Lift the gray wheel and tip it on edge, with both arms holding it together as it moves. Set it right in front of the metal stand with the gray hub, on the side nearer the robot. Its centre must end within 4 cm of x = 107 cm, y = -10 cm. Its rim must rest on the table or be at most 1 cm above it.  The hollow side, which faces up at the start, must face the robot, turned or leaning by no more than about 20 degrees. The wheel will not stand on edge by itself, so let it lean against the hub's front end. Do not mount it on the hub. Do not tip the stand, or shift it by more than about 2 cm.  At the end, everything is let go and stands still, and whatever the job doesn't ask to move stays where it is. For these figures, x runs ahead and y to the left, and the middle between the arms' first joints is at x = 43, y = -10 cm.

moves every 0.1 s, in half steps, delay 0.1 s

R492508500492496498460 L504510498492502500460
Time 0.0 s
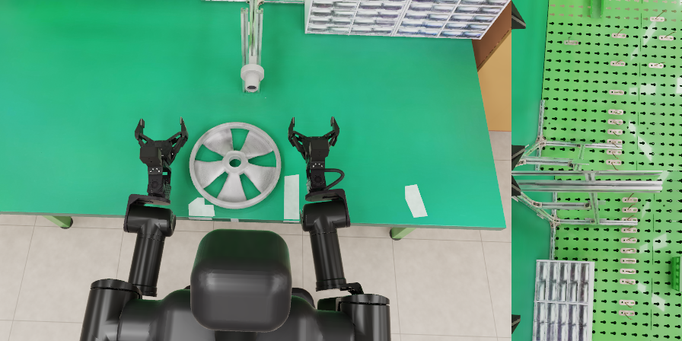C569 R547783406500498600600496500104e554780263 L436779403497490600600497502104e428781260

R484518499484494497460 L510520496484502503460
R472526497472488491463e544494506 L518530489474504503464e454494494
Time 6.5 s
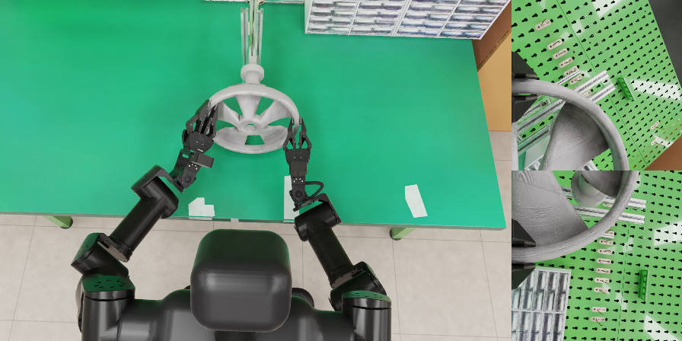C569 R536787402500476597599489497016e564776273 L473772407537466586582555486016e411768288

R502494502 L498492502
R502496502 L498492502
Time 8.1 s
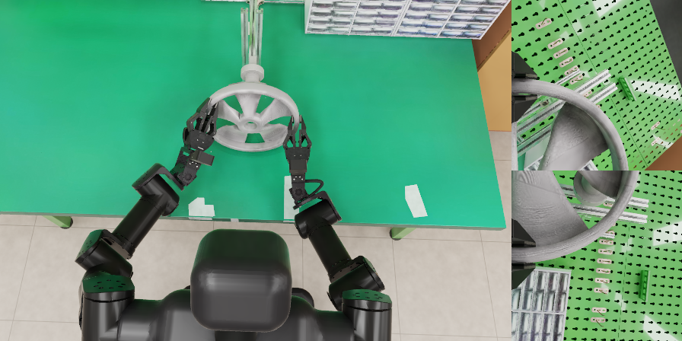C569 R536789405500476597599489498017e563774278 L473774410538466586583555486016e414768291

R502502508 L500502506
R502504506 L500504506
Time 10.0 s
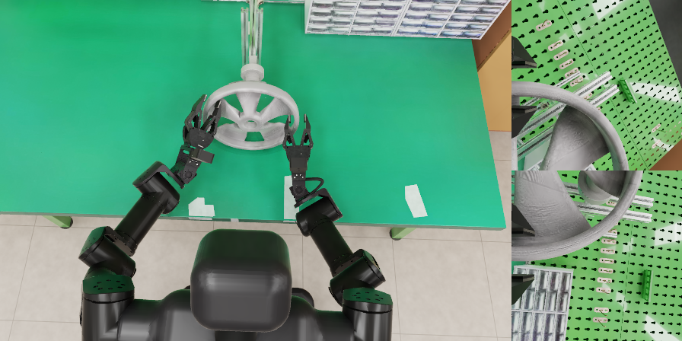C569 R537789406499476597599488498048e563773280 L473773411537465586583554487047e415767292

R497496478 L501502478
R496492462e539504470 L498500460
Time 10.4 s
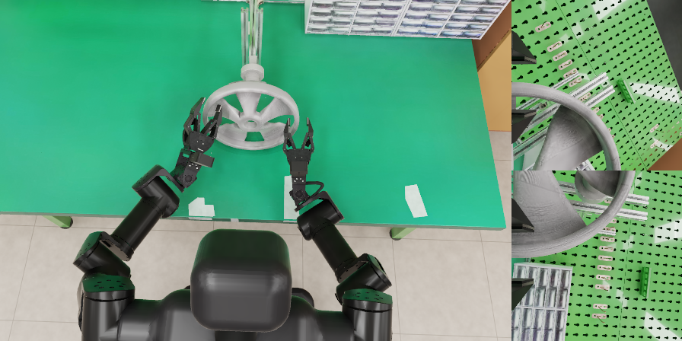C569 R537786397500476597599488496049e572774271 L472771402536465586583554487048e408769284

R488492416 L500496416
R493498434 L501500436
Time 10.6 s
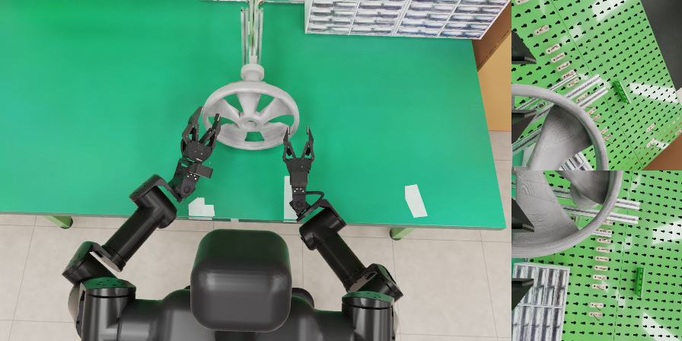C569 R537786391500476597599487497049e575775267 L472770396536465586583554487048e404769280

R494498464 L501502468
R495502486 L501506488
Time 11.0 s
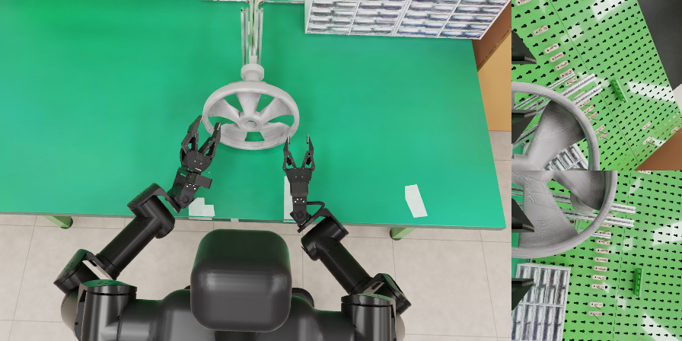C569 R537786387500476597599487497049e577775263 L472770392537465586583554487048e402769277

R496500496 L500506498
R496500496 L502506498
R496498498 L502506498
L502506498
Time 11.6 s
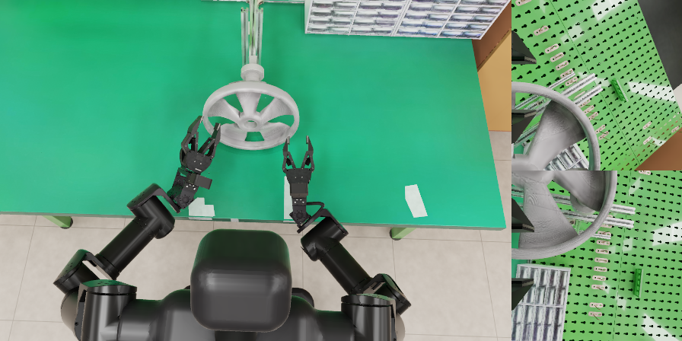C569 R536785387499476597599488497049e577775263 L472770392537465586583554487048e402769277

L502504498
hold
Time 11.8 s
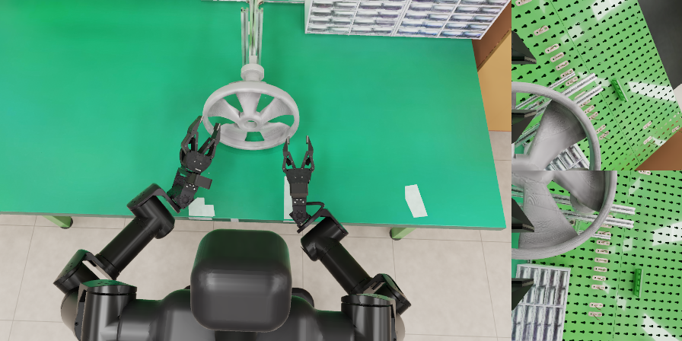C569 R536785387499476597599488498049e577775263 L472770392537465586583554487048e402769276

hold
hold
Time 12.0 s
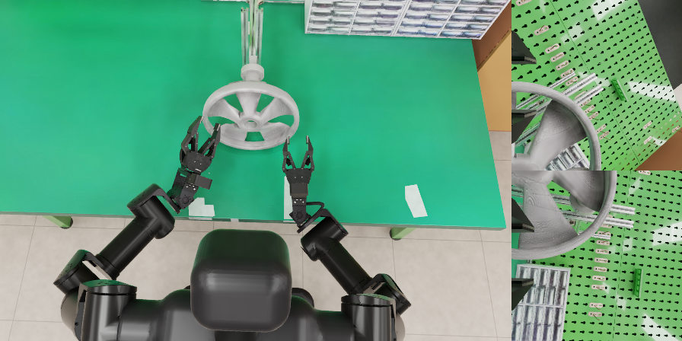C569 R536785387499476597599488498049e577775263 L472770392537465586583554487048e402769276

hold
hold
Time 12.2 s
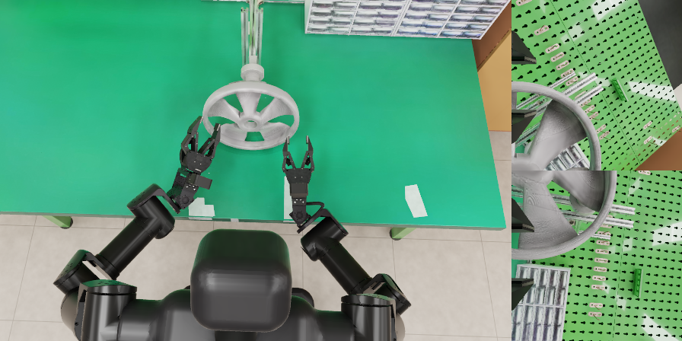C569 R536785387499476597599488498049e577775263 L472770392537465586583554487048e402769276

hold
hold
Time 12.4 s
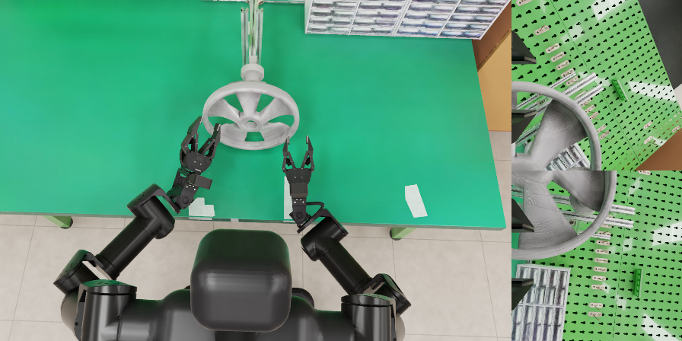C569 R536785387499476597599488498049e577775263 L472770392537466586583554487048e402769276

hold
hold
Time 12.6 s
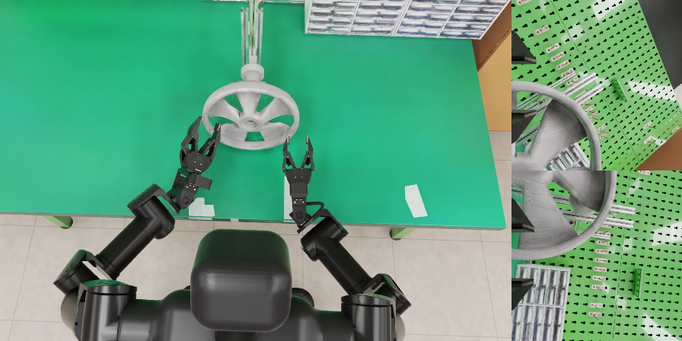C569 R536785387499476597599488498049e577775263 L472770392537466586583554486048e402769276

done
